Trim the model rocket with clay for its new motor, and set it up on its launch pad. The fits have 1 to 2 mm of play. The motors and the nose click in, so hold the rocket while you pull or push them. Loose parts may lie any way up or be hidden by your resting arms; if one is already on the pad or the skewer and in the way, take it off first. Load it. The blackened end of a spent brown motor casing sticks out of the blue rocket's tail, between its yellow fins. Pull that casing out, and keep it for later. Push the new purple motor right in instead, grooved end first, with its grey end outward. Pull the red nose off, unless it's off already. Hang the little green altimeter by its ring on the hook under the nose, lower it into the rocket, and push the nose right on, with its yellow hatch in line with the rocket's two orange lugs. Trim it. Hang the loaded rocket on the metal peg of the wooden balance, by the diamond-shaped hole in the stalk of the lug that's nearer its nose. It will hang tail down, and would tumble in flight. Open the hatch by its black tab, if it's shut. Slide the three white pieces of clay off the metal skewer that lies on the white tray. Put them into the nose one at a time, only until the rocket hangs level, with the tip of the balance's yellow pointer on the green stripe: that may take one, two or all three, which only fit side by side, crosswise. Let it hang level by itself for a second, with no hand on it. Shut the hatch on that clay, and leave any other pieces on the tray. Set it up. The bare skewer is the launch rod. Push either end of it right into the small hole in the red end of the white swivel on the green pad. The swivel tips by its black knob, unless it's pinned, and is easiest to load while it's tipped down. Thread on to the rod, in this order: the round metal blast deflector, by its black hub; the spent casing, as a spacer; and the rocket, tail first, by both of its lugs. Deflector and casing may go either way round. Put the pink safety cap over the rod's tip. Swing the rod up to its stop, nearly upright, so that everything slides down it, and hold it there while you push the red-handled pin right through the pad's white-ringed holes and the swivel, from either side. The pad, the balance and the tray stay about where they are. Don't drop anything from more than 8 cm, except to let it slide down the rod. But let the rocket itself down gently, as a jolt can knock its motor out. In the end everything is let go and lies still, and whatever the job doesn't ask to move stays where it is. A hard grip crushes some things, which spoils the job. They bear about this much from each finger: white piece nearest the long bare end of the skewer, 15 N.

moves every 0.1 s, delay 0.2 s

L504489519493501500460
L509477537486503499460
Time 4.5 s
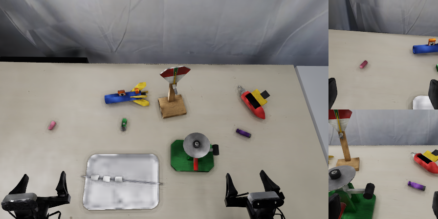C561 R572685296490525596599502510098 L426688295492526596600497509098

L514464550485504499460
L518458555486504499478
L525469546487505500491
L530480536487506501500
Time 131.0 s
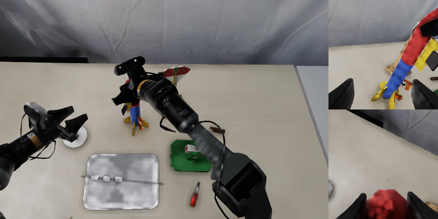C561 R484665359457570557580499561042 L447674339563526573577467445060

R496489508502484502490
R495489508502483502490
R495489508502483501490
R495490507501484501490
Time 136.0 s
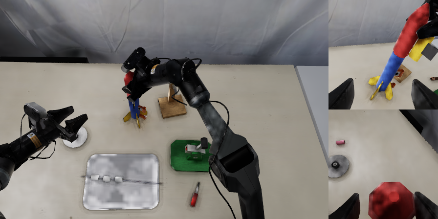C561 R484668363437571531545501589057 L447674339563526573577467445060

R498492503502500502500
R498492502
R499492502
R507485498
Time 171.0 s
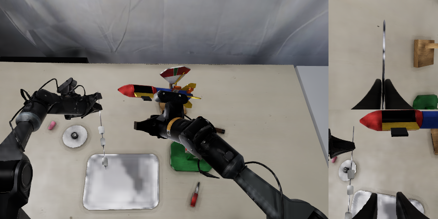C561 R503665330458576550590539518019 L456700357553576537577438516002

R501507525
R500507524
R500507528
R500507536
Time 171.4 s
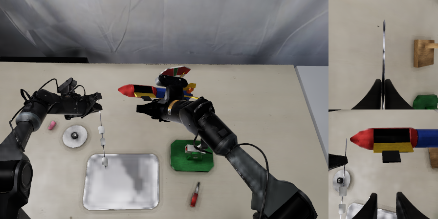C561 R503667342458577548591538518019 L456700357553576537577438516002

R500506526
R500506526
R500506530
R500507533
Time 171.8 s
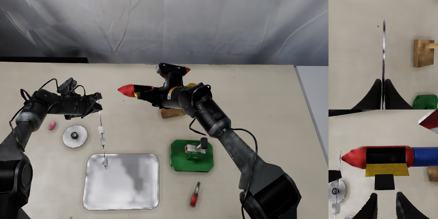C561 R503669353458577548591538518019 L456700357553576537577438516002

R501507525498498501500
R498510518498498501500
R495511513
R493511511
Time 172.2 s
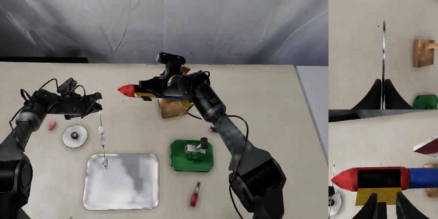C561 R504672364458577548591538518019 L456700357553576537577438516002

R494510509
R495508507
R496505506
R496503506
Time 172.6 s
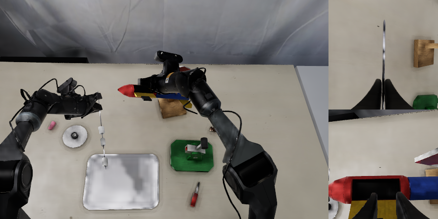C561 R502676368458578547591538518019 L456700357553576537577438516002

R496503506
R496503505
R496503505
R497501503
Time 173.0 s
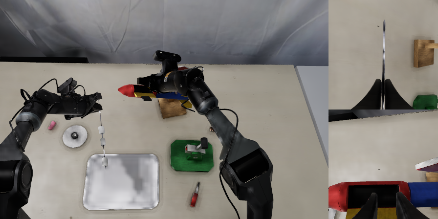C561 R501678370458578546591538518019 L456700357553576537577438516002

R498499501
R498498499
R498497499
R498497499
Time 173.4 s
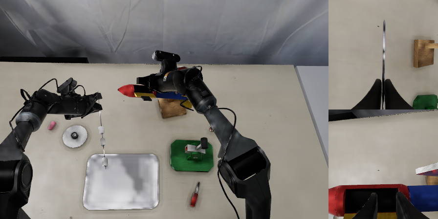C561 R501679371458578546591538518019 L456700357553576537577438516002

R499497500
R499498500
hold
hold
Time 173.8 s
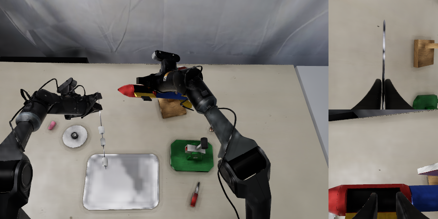C561 R501679371457578546590539519019 L456700357553576537577438516002

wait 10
R500500500500500500493
R500500500500500500493
hold
hold
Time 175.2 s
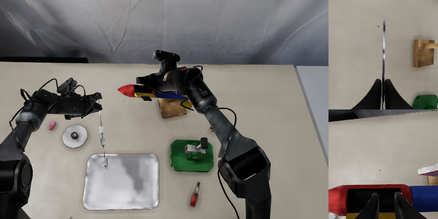C561 R501679371457578546590539519013 L456700357553576537577438516002

hold
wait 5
R493485485500500500520
R486471469500500500520
R481464457500501500511
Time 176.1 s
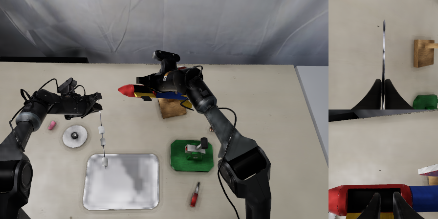C561 R501678371457577546590539519021 L456700357553576537577438516002

R478467449
R480485451498501498500
R483501454498501497500
R489509464498502497500
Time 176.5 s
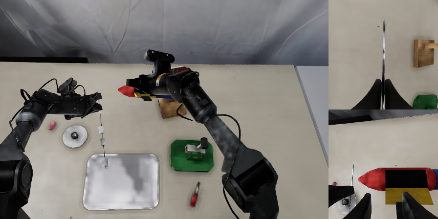C561 R492664356454575548589541521032 L456700357553576537577438516002

R489516468499502497500
R487518469
R486521468
R485522467
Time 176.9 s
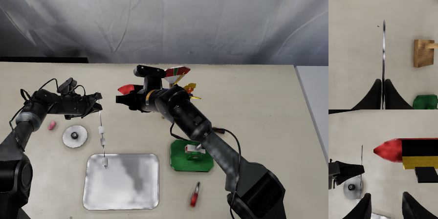C561 R488667344457577547590538519032 L456700357553576537577438516002

R484522466
R484522466
R485522467502502499500
R485523466
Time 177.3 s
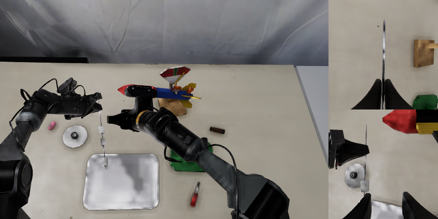C561 R482674332458577547591538519032 L456700357553576537577438516002

R485523466
R485523466
R485522467
R487521469
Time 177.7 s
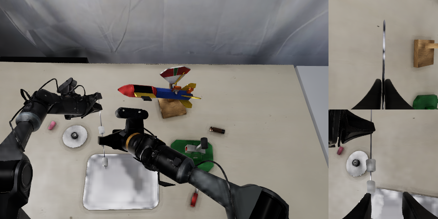C561 R477681320459577549591537518032 L456700357553576537577438516002

R491516478
R493515482
R495515484501501498500
R495516484
